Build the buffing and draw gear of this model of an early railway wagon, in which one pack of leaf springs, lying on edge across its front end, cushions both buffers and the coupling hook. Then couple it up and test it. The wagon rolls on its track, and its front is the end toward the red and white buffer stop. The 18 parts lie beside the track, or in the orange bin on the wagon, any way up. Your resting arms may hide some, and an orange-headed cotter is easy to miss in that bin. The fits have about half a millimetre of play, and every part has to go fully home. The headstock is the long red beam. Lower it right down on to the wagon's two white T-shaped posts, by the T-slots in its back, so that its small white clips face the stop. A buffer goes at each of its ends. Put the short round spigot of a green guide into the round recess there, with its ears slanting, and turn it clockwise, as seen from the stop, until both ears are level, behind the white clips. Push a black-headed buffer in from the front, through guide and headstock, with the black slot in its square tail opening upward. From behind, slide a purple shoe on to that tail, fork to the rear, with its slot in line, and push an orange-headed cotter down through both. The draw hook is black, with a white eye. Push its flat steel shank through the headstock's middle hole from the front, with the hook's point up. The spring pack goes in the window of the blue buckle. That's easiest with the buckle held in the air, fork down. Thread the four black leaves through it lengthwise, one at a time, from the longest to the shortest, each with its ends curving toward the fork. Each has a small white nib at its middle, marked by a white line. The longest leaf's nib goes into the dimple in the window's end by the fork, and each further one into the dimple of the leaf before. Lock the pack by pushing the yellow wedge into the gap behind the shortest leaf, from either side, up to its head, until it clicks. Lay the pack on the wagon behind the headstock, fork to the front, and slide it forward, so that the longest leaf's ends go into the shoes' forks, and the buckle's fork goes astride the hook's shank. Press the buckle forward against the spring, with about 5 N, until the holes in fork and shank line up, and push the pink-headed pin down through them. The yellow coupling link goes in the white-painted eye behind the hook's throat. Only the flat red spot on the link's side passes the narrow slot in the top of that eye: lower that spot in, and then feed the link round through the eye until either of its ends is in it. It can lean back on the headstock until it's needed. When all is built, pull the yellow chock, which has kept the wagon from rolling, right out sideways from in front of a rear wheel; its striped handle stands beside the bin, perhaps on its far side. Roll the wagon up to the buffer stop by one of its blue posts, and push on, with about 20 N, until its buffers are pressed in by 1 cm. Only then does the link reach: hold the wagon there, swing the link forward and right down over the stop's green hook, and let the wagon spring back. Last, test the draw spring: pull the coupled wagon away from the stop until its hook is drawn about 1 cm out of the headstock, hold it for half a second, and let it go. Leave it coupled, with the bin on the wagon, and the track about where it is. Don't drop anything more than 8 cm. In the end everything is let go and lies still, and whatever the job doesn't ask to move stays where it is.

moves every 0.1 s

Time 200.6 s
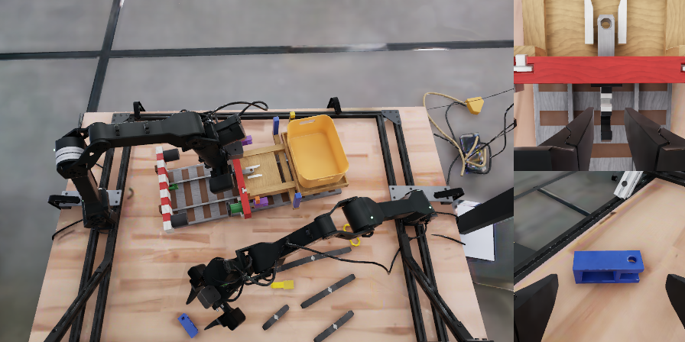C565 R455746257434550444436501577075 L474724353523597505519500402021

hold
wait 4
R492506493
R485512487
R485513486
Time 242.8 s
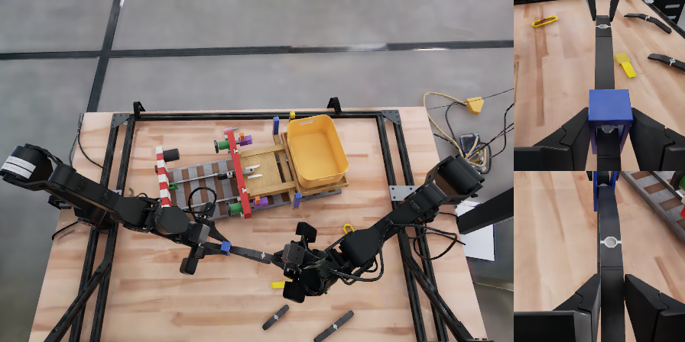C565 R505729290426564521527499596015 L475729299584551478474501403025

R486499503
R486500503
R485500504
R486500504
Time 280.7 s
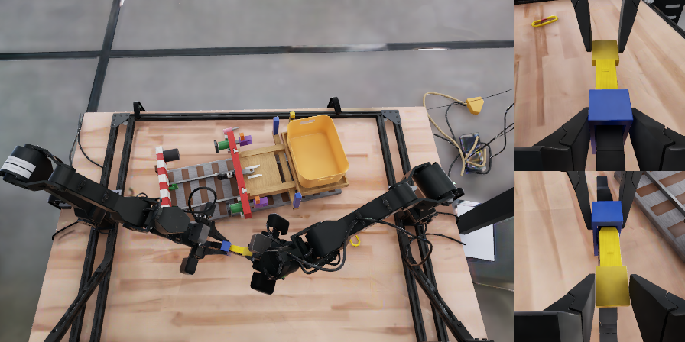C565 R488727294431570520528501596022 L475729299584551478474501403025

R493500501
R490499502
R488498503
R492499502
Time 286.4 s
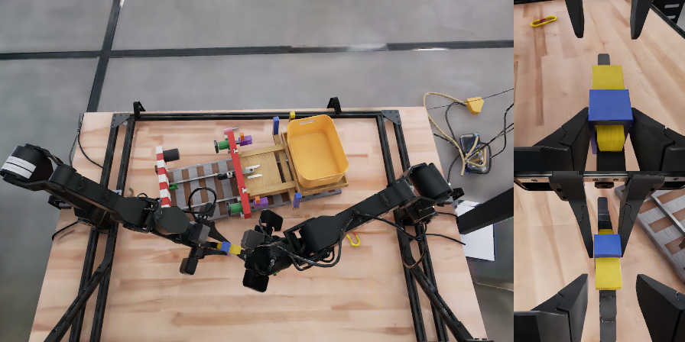C565 R484721295431570520528500596032 L475729299583550478473502404025

L500495487505513496490
L500496489504511496490
L499497489504511496490
L499496488504512495490
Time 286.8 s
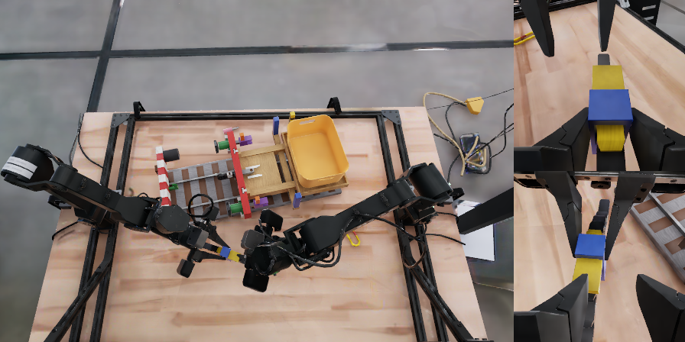C565 R484721295431570520528500596032 L475728294582547467459509409025

L499497490504510496490
L500495490504510495490
L500494488504512493490
L499495491504510495490
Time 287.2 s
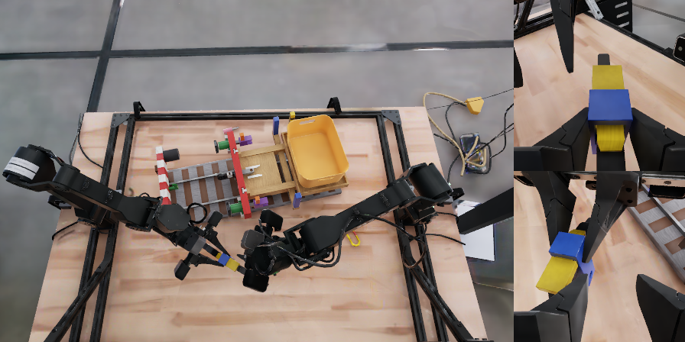C565 R484721295431570520528500596032 L475726290579543457446517418025

L498494490503510494490
L499493489504512492490
L499495491503510494490
L498494491503510493490
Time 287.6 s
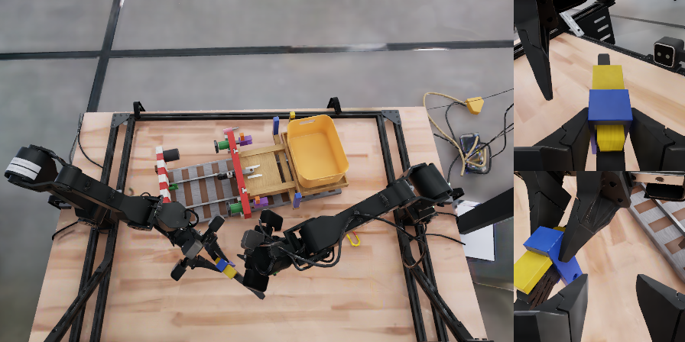C565 R484721295431570520528500596032 L474723286576539448437525427025

L498492489503511491490
L498494492503509493490
L498493492503509493490
L498491491503511490490
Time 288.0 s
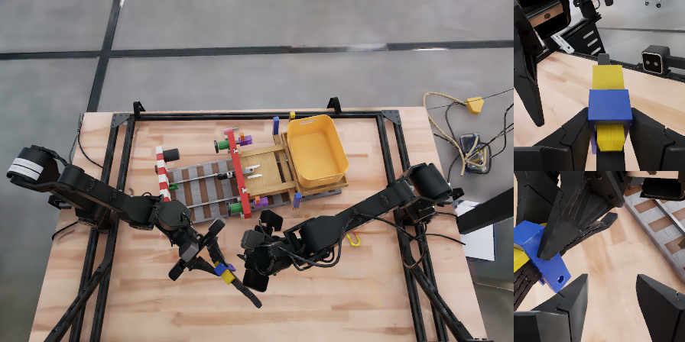C565 R484721295431570520528500596032 L474721283572533439431535437025

L496489489503514487490
L495489489503514487490
L495491490504513487490
L495490491504513486490
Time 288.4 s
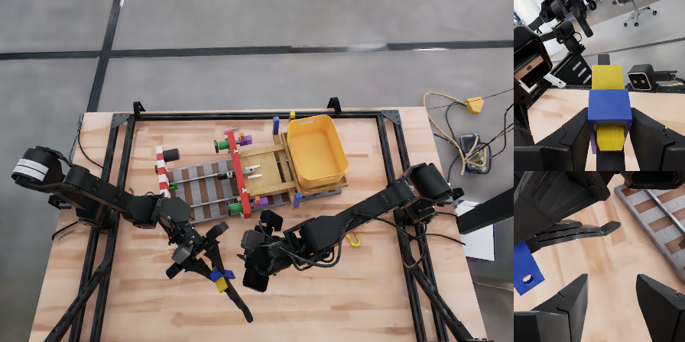C565 R484721295431570520528500596032 L472717278565523427428550452025

L494490492503512486490
L493489493503512486490
L493491494503512485490
L492492495502512485490
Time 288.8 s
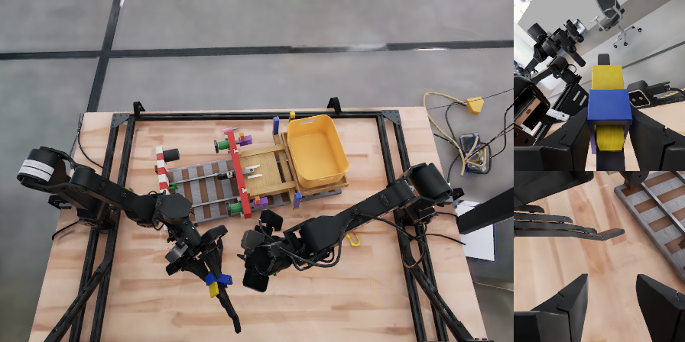C565 R484721295431570520528500596032 L469713276555513418433566466025

L492492496502511485490
L492492498502510485490
L494495500501508487490
L496497502500506490490
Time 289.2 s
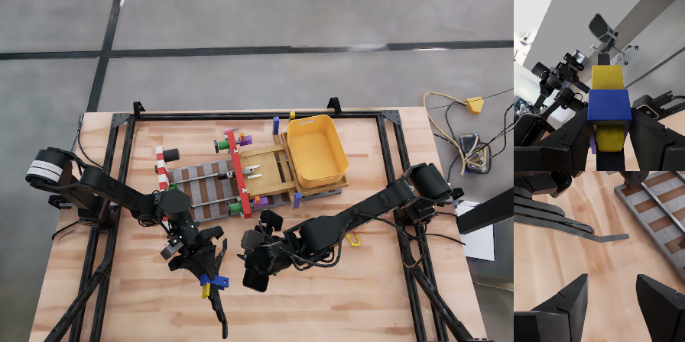C565 R484721295431570520528500596032 L467710275546505411443578475025

L497499503499505492490
L497499503500505492490
L497499502500503495490
hold
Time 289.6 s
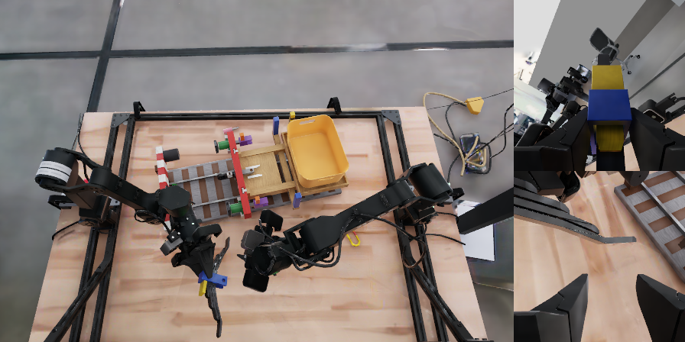C565 R484721295431570520528500596032 L466709276541500409449583478025

hold
hold
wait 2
R498493488495496503500
R493475463485488509500
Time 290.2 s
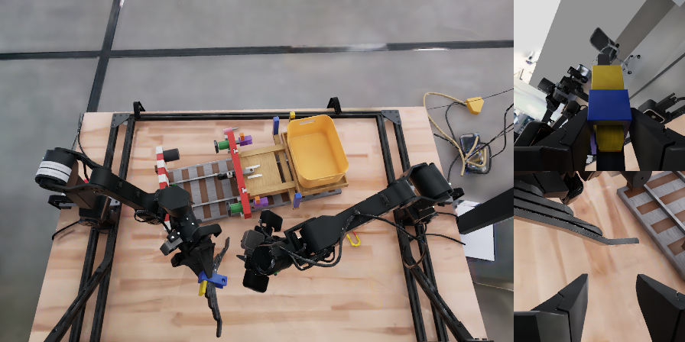C565 R484719292429568514525505597032 L466709276541500409449583477025

R493458441477481514500
R496459448480482513500
R499479475490491506500
R500495496498498502500
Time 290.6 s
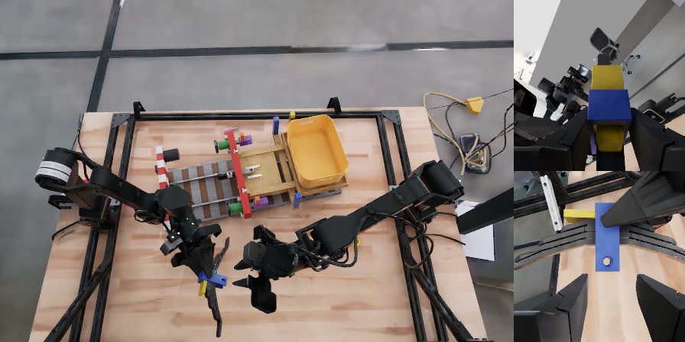C565 R482707276420559486504529596032 L466709276541500409449583477025

hold
hold
hold
hold
R493502498
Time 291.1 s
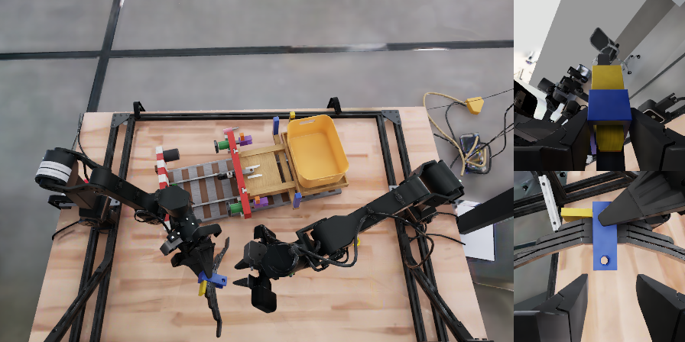C565 R482708276420558487505529596032 L466709276541500409449583477025

R487506497
R486507497
R489505498
R494502498
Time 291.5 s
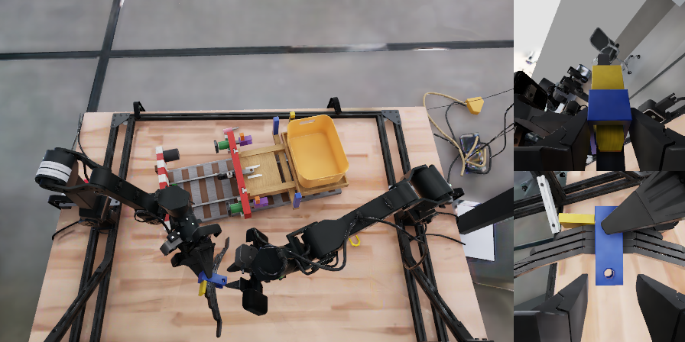C565 R477710275420558487505528596032 L466709276541500409449583477025

R495503499
R495503499
R495504499
R495502499
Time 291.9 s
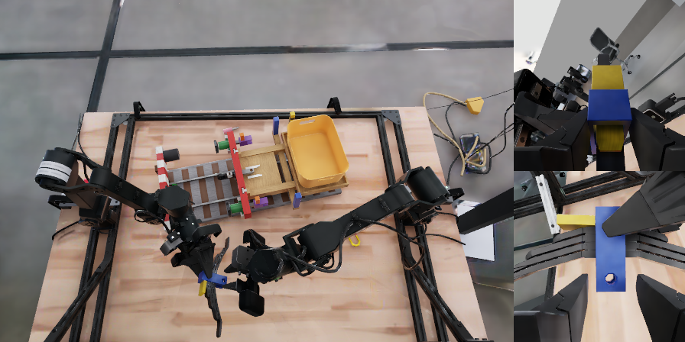C565 R475711275420558487505528596032 L466709276541500409449583477025

R495502500
R497502500
R497502500
R496502499
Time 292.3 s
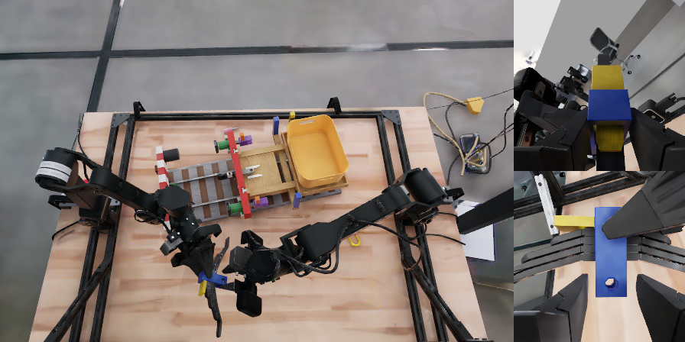C565 R474712275420558487505528596032 L466709276541500409449583477025

R497501499
hold
hold
hold
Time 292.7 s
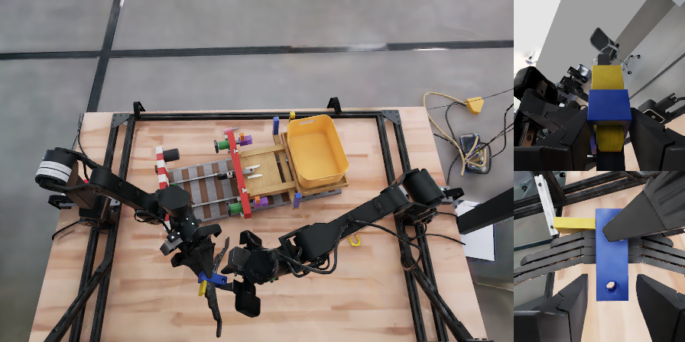C565 R474712274420558487505529596032 L466709276541500409449583477025

R500500501500500500467
R500500501500500500467
R500500500500500500479
R500500500500500500479
R500500500500500500479
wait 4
L501499500500500500516
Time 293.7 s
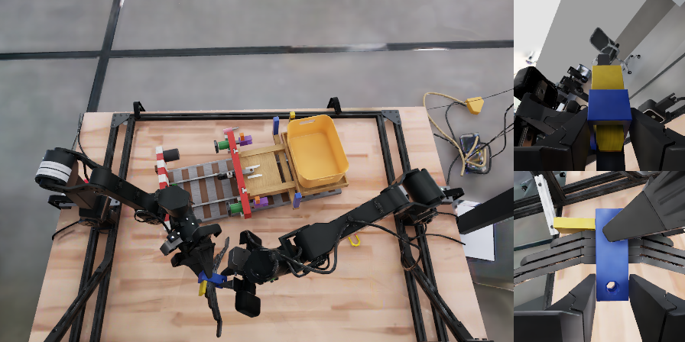C565 R474712274420558486505529596022 L466709276541500409449583477025

L500500500500500500516
L500501500500500500514
hold
hold
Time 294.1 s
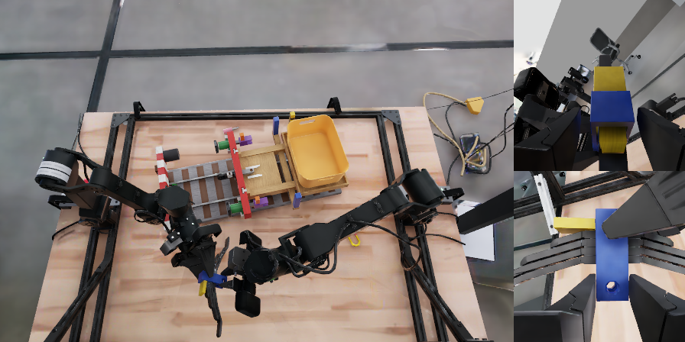C565 R474713274420558487505528596022 L466709276541500409449583477039

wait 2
L499500504
L497500507
L496500508
L497500507
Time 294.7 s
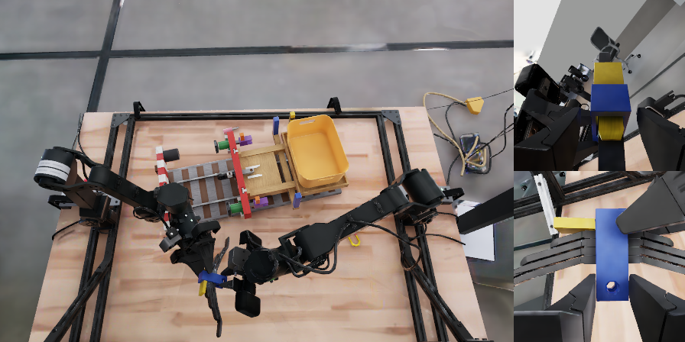C565 R474713274420558487505528596022 L465709279541500409449583477039

L497499506
L497500507
L497500505
L498500504
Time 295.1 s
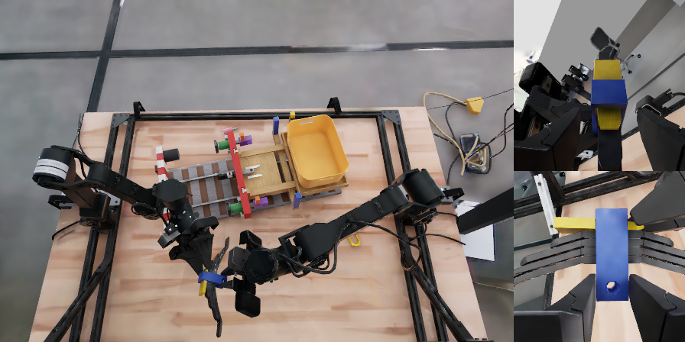C565 R474713274420558487505528596022 L464709281541500409449583477039

L498499504
L498499504
L498499505
L498500504
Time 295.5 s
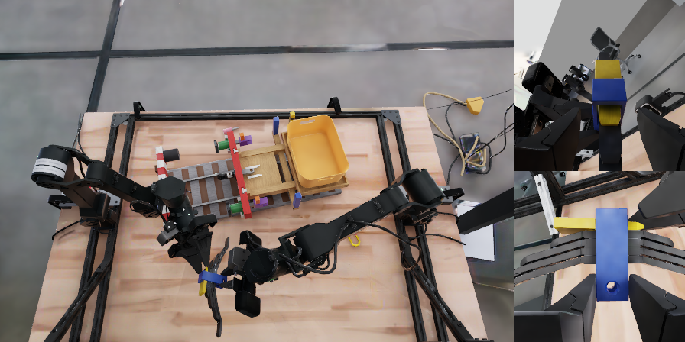C565 R474713274420558487505528596022 L463709283541500409449583477039

L499500504
L498500504
L498500504
L498500504
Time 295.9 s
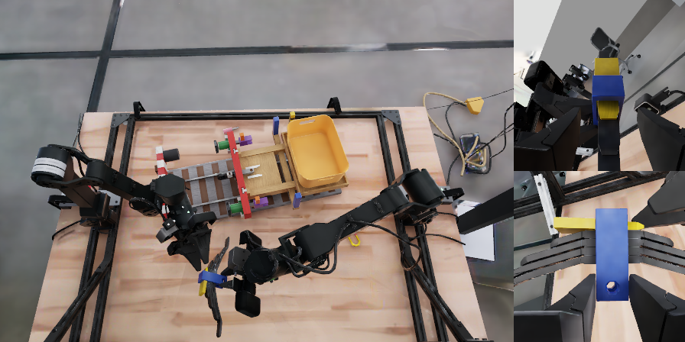C565 R474713274420558487505528596022 L463709284541500409449583477039

L498500504
L498500504
L499499503
hold
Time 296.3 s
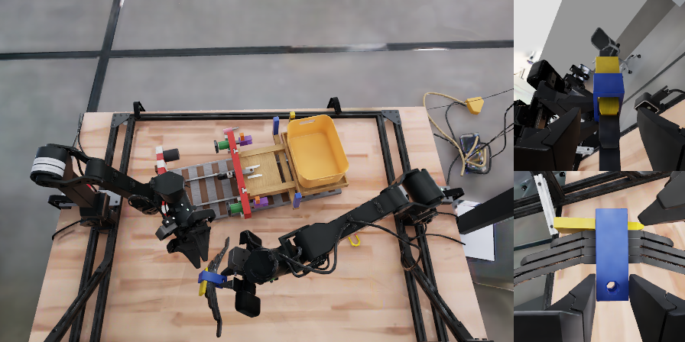C565 R474713274420558487505528596022 L462709285541500409449583477039

hold
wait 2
R507489503504496504490
R515477505507493508490
R518470506508491510490
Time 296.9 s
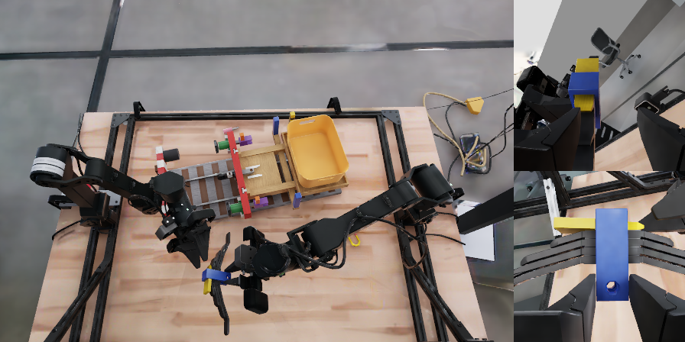C565 R477707276417554485497522597022 L462709286541500409449583477039

R518469506508491510490
R517470508508491511490
R517470508509491511490
R516470511509492512490
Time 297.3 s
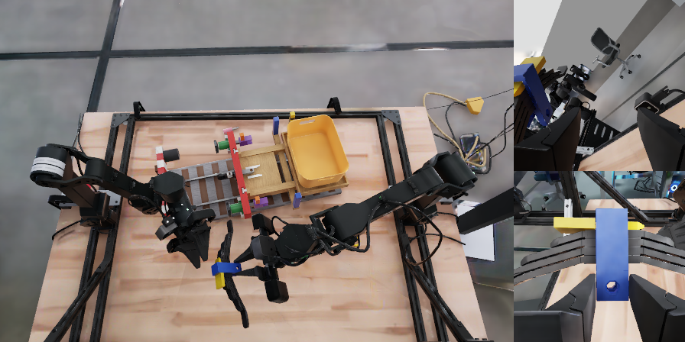C565 R484695279412544480482510598022 L462709286541500409449583477039

R515470513509493513490
R514471515509493514490
R514471516510492514490
R513472517511493514490
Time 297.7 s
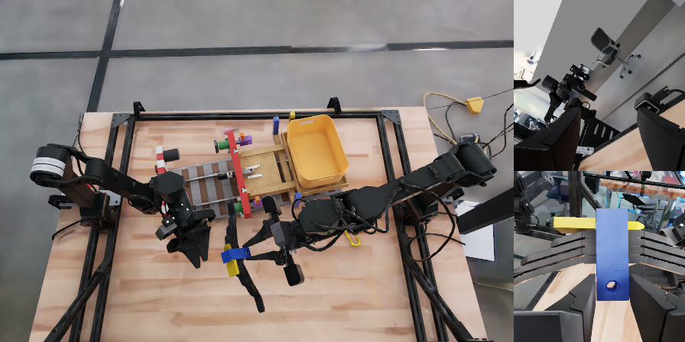C565 R489684285408530475471493596022 L462709286541500409449583477039

R512472519511493514490
R511474521512494515490
R510475522512494515490
R508477522512495515490
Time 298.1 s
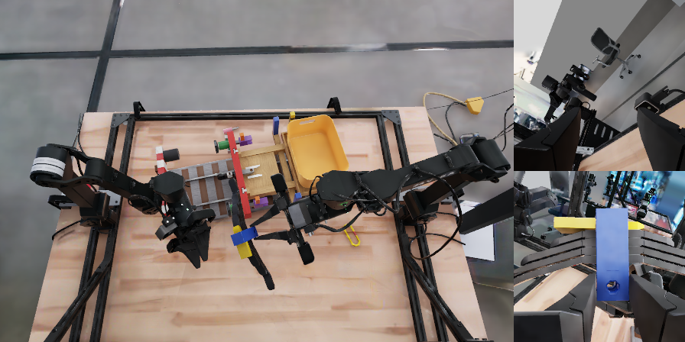C565 R493674294406516470467471590022 L462709286541500409449583477039

R507477522512495516490
R507480523513495515490
R506481524513496515490
R504482525513497515490
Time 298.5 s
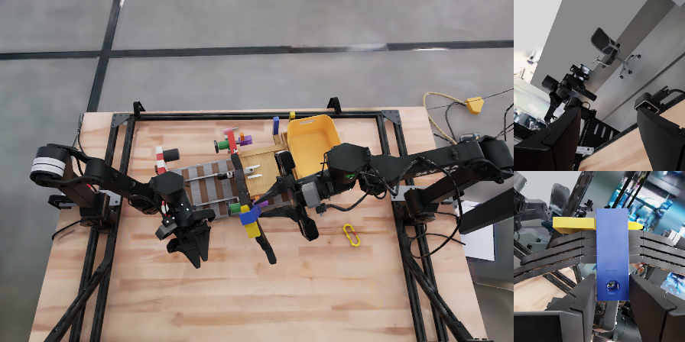C565 R495666304406502466470450581022 L462709286541500409449583477039

R503484525513497515490
R501487526514496514490
R499489528514497514490
R496493529514497514490
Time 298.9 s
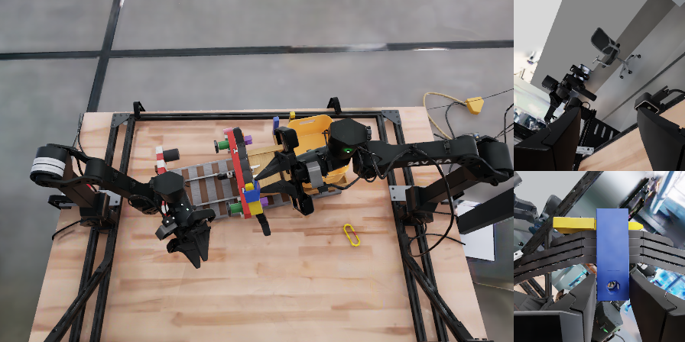C565 R495661315409490460478431568022 L462709286541500409449583477039

R493496530514497514490
R489501531513497513490
R488504530512497512490
R485509528510497510490
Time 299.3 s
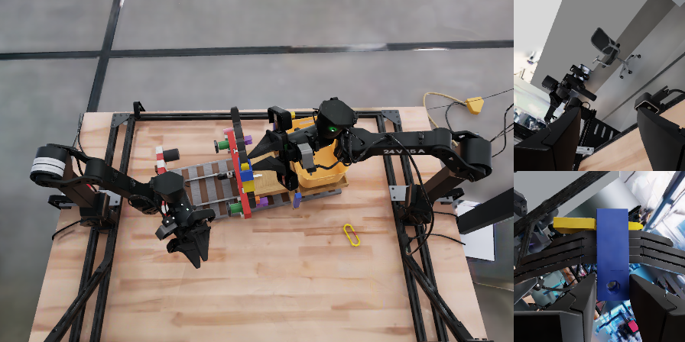C565 R490662328413482454488417555022 L462709286541500409449583477039

R484511526509498508490
R482515523507498506490
R482517522505498504490
R489511512503498502490
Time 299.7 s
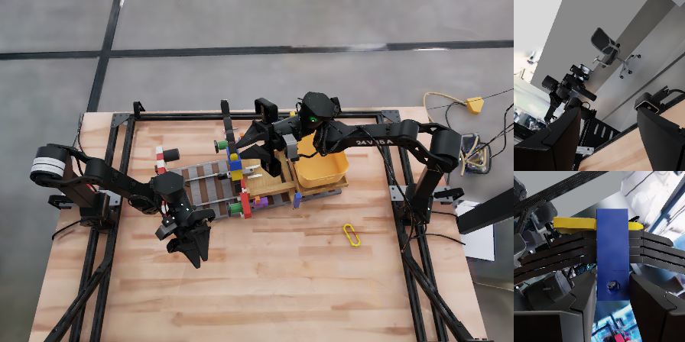C565 R484669337416480450493412547022 L462709286541500409449583477039

R491509510502499502490
R489509511502499503490
R488511512503498503490
R493506507
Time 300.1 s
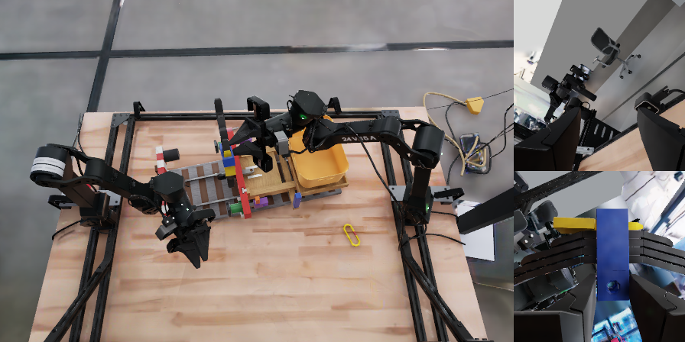C565 R480673341417479448495411545022 L462709286541500409449583477039

R495504505
R494504506501500501490
R494505506501499501490
R496504505501499501490
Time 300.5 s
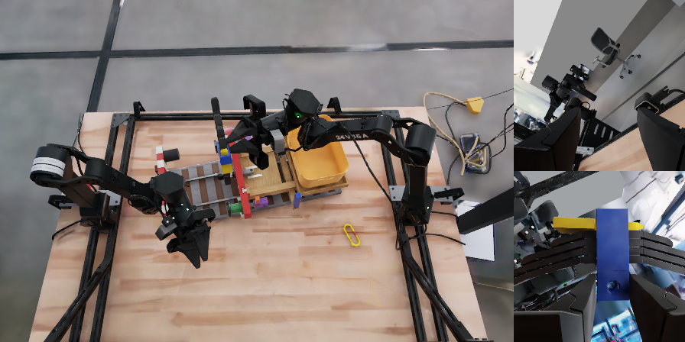C565 R478675344418479447495410544022 L462709286541500409449583477039

R497503503501499501490
R497503503
R497502503501500501490
R497502503
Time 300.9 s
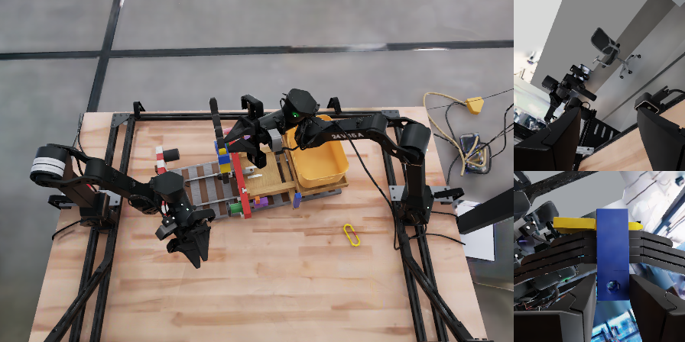C565 R476676345418479446495410543022 L462709286541500409449583477039

R497502503
R498502502501499501490
hold
hold
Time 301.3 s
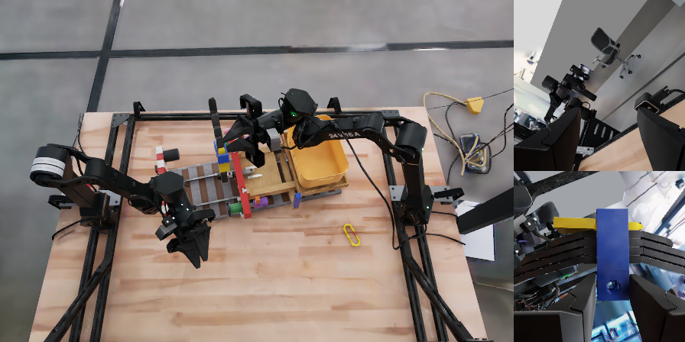C565 R476677346419478445496409542022 L462709286541500409449583477039

hold
hold
L499494499
L500488500
L500485500
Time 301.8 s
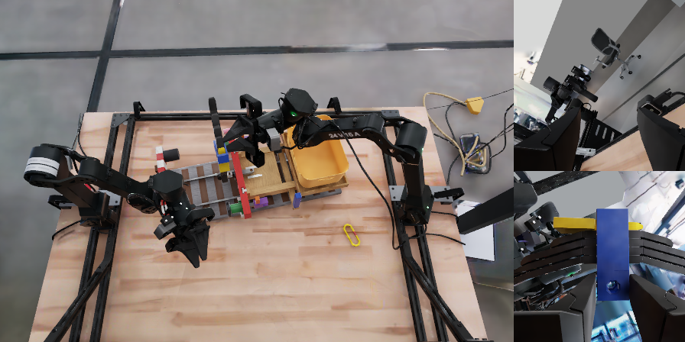C565 R476677346419478445496409542022 L462706285541500409449583477039

L500489500
L500495500
hold
hold
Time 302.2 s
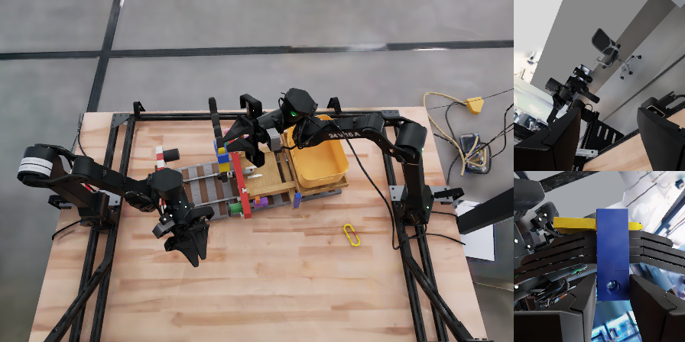C565 R476677346419478445496409542022 L462704285541500409449583477039

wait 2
L504496508500496500500
L514484529501485497500
L523470558502472494500
L523459583502461491500
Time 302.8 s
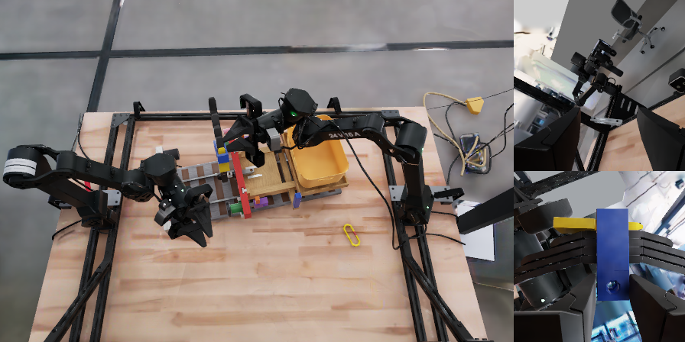C565 R476677346419478445496409542022 L468696301563499423461586467039

L513453599503454491500
L497454601504452491500
L483460592505456493500
L477469572504465494500
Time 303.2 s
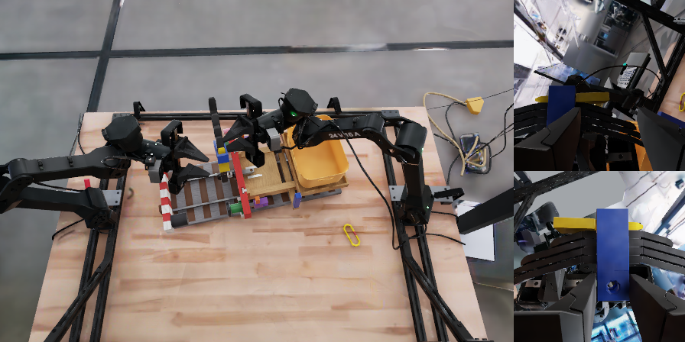C565 R476677346419478445496409542022 L466679338596492474496591458039

L481481544502478497500
L491492517501491499500
L498499503
hold
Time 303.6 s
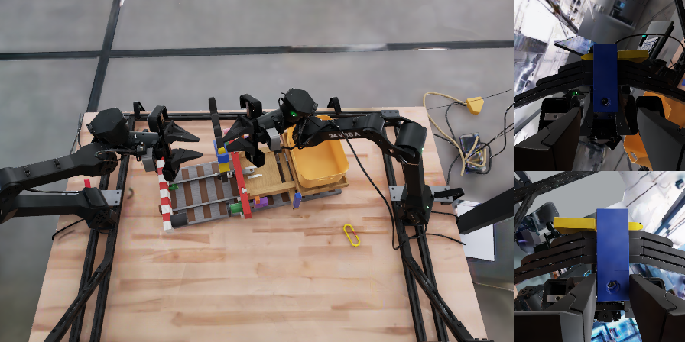C565 R476677346419478445496409542022 L463676346599491487503591459039

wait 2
L504500499
L507499499
L509499499500499499500
L508499499
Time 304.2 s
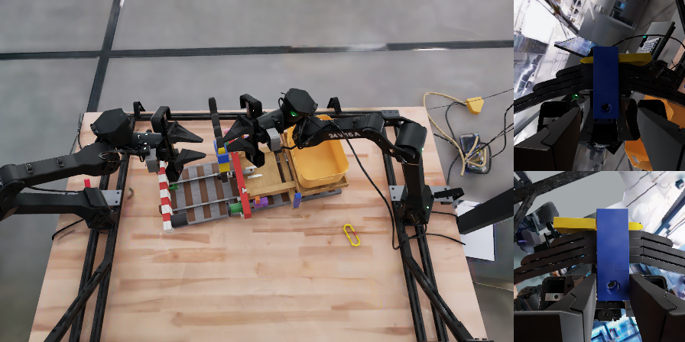C565 R476677346419478445496409542022 L466675345599490487504591460039

L507500499
L506500499
L506499499
L506499499
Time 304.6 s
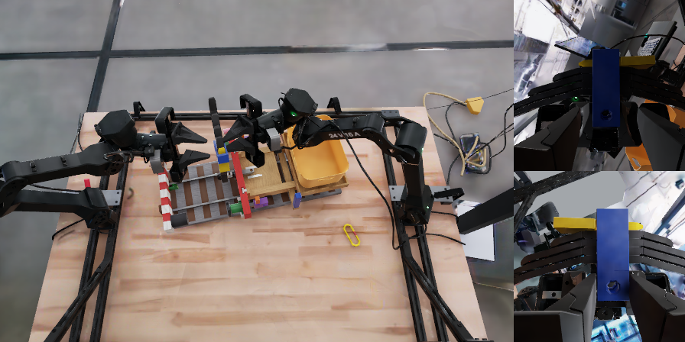C565 R476677346419478445496409542021 L468675345599490487504591460039

L505499500
L504499500
L504499499
L504500500
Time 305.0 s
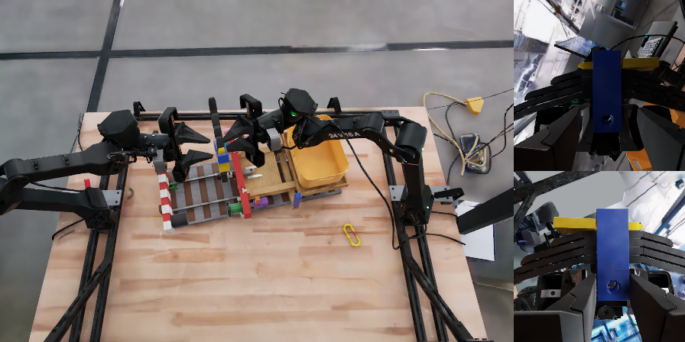C565 R476677346419478445496409542021 L470675344599490487504591460039

L505500500
L505499500
L505499499
L504500499
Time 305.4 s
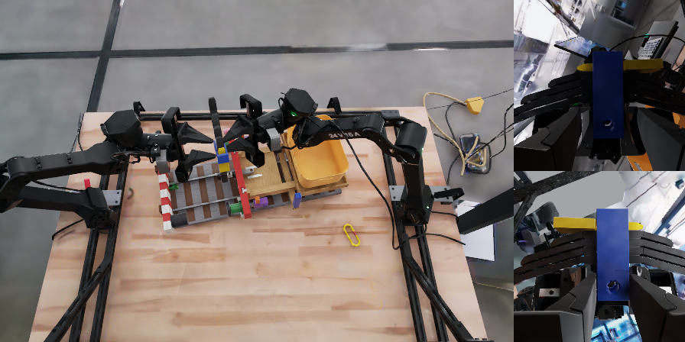C565 R476677346419478445496409542021 L471675344599490487504591460039

L504500500
L504499500
L503499500
hold
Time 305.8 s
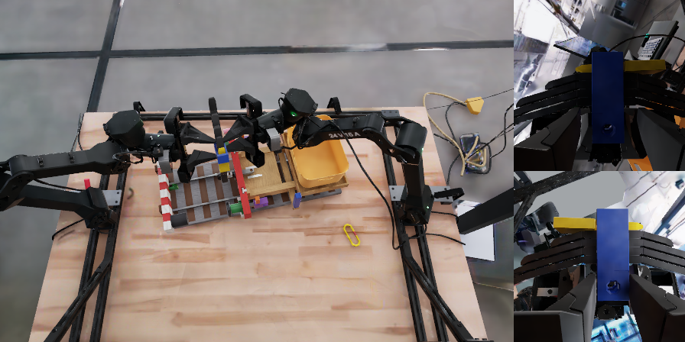C565 R476677346419478445496409542021 L473675344599490487504591460039

hold
hold
L500500500500500500461
L500499500500500500461
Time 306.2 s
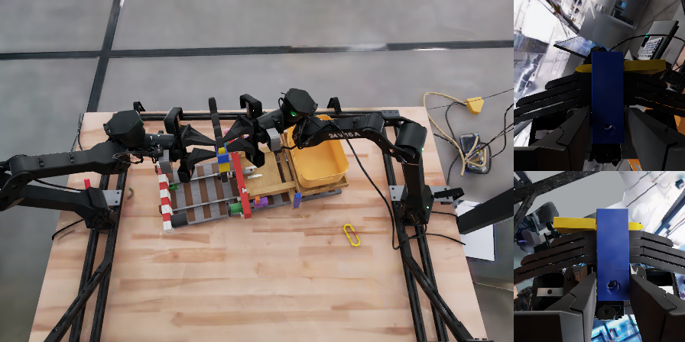C565 R476677346419478445496409542022 L473675344599490488504591460025

L500500500500500500474
L500500500500500500480
L500500500500500500480
L500500500500500500480
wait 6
R499499500500500500515
R499500500500500500515
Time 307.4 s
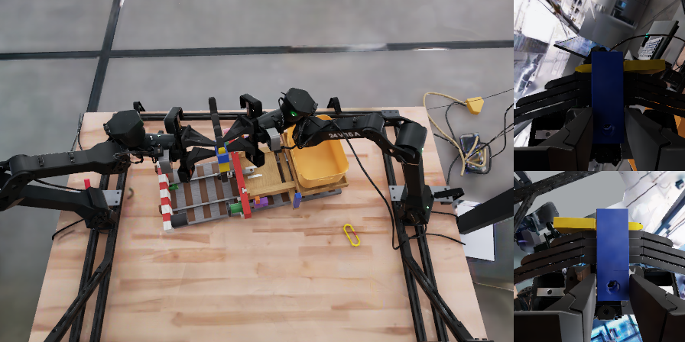C565 R476677346419478445496409542027 L473675344599491488504591460022

R500499500500500500513
hold
hold
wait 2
R506502504
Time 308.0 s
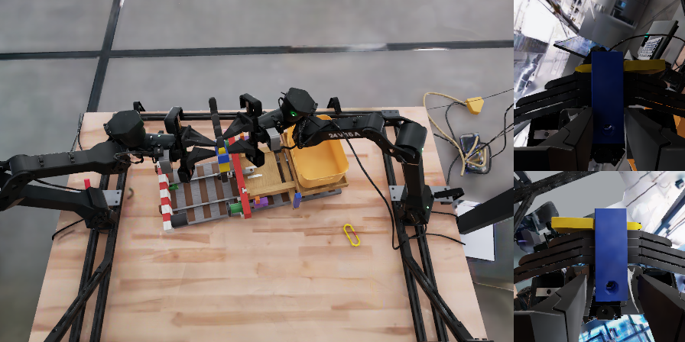C565 R476677346419478446496409542035 L473675344599491488504591460022

R512502508
R513504509
R507503505
R505502503
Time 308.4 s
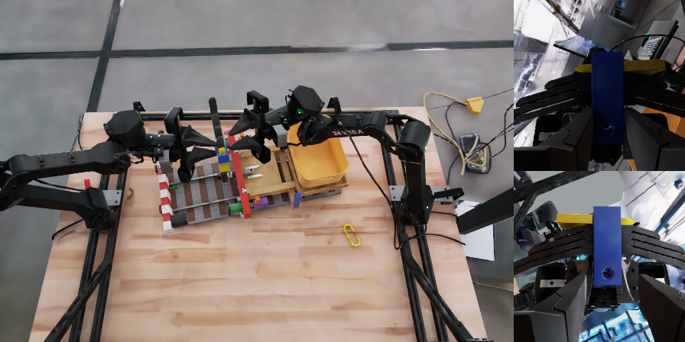C565 R480678349419478446496409542035 L473675344599491488504591460022

R506502504
R507503504
R505502503
R504501503
